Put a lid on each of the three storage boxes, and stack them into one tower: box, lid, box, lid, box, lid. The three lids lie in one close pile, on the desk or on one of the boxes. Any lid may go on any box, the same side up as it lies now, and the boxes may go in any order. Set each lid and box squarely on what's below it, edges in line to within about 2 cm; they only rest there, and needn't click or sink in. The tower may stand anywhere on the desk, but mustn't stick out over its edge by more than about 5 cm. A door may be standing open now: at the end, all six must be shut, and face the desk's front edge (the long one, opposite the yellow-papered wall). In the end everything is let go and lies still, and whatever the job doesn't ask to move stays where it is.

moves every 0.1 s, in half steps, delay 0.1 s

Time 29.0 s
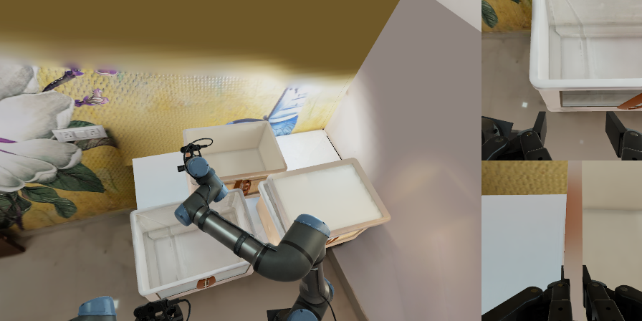C554 R471770425483583554595500530012 L465745274484584552596500529058

R468492487
R474494490
R472492490
R472492490
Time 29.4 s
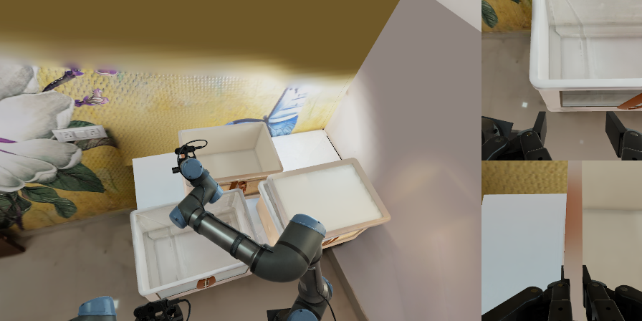C554 R467771423483583554595500530012 L465745274484584552596500529058

R468492487
R468494489
R468494487
R468492487
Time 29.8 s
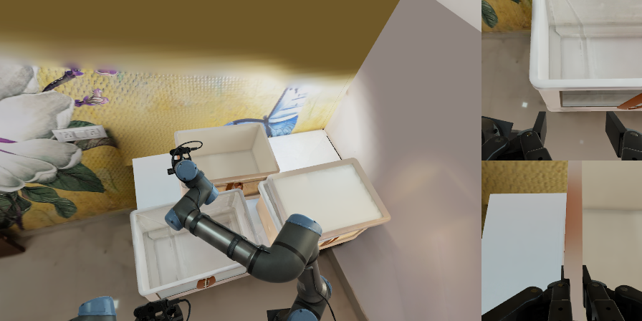C554 R461771421483583554595500530012 L465745274484584552596500529058

R468492487
R472492490
R472494490
R474492488
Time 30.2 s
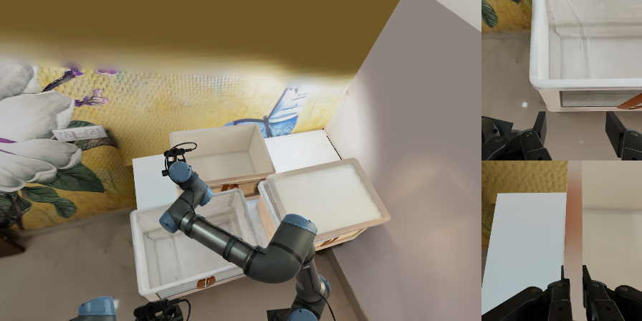C554 R456771418483583554595500530012 L465745274484584552596500529058

R470492487
R467492485
R468494487
R468492487
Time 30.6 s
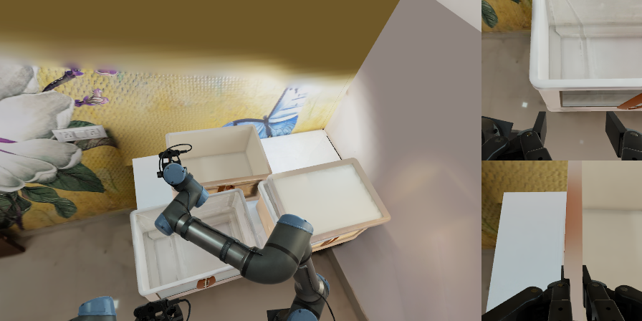C554 R450771415483583554595500530012 L465745274484584552596500529058

R470492487502502500490
R472492488
R474494488
R472492488
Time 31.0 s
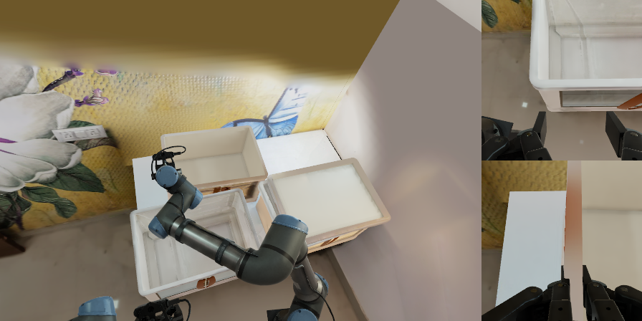C554 R446771414484582554596500529012 L465745274484584552596500529058

R469492485
R467492485
R470494487
R468492487
